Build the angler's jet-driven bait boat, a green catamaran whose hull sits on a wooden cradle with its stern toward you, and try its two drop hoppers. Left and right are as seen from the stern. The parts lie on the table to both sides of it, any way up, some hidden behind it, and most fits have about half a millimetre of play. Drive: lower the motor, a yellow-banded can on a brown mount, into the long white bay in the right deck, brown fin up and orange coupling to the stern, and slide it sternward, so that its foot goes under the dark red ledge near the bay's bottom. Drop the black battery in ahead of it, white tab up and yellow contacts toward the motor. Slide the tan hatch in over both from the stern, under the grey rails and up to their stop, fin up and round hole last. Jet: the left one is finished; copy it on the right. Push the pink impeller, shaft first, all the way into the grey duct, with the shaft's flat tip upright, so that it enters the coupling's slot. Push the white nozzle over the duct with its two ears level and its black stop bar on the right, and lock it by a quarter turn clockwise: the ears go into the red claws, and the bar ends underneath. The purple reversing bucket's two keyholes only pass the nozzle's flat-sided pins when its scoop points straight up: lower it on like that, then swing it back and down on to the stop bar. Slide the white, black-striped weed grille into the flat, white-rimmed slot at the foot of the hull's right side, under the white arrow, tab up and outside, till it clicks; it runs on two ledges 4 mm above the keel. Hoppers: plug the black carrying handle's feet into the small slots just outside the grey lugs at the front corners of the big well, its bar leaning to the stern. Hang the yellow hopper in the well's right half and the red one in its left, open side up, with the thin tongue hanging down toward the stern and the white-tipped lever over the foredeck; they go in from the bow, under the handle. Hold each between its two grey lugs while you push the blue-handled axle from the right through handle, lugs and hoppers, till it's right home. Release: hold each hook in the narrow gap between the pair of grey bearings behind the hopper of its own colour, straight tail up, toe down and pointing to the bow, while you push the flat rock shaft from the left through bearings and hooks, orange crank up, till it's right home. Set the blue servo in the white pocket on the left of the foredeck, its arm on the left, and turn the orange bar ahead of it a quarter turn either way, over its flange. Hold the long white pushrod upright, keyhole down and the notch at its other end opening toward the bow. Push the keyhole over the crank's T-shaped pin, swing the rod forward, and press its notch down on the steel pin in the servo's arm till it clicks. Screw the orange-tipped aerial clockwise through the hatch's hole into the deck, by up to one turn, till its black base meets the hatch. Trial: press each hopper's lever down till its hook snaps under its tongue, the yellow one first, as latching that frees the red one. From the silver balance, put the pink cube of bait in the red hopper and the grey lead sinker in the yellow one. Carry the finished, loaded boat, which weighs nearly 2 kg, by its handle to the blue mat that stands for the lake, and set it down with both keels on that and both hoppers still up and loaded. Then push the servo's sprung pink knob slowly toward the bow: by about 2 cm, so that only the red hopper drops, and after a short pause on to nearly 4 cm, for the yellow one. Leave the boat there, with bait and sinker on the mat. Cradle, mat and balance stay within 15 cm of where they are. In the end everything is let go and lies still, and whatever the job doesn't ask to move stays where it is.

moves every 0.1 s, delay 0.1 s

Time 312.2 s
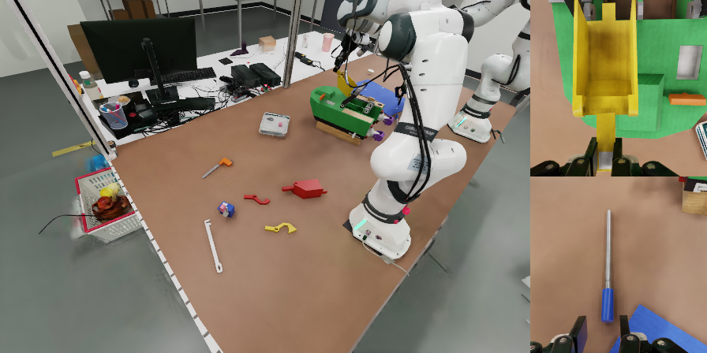C547 R720671562476576440407501538033e784525545 L599620549487597519441508420016e605541416

hold
R497508492 L502502498497501497490
R495517485 L502504497494501493490
R494526479500499501500 L504507498494501493490
R497531478 L503510501496501494490
R499529482 L504510503498501496490
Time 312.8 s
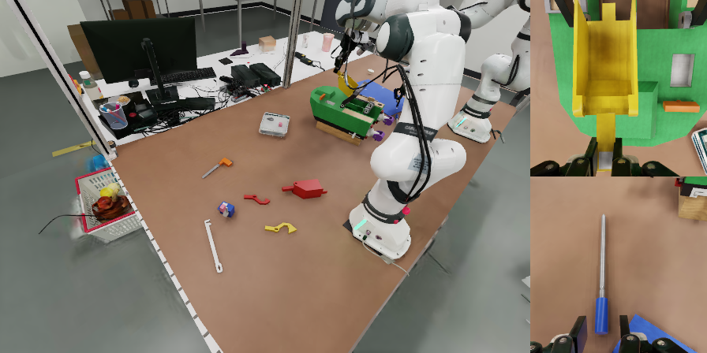C547 R717674558473575439408499539033e780526544 L599621547491599514441506420016e604542417

R500525485 L505510501498501497490
R498520488 L506511499
R497515491 L506512498498500499490
R496512492e490505499 L506512499497500500490
